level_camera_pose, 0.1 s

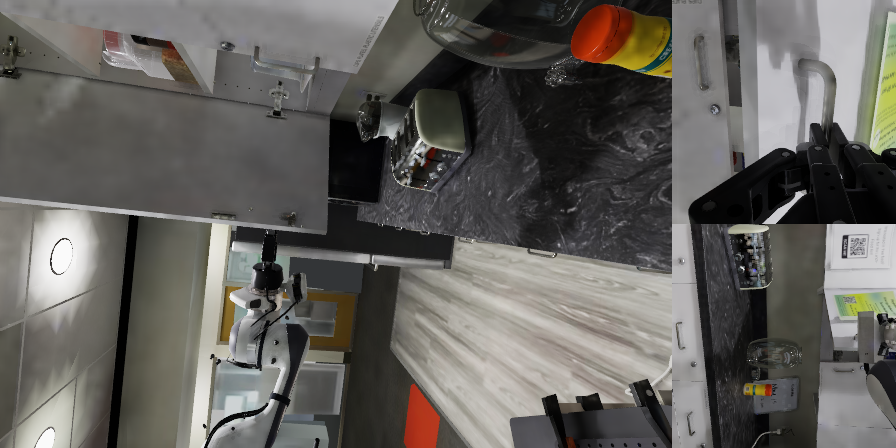R -727 -17 493, 74 0 67, -67 1 74, 9. Camera 569, -81 15 57, 19 98 0
R318496373574500567433501574009

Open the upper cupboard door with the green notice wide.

R307496375578495562438500578000
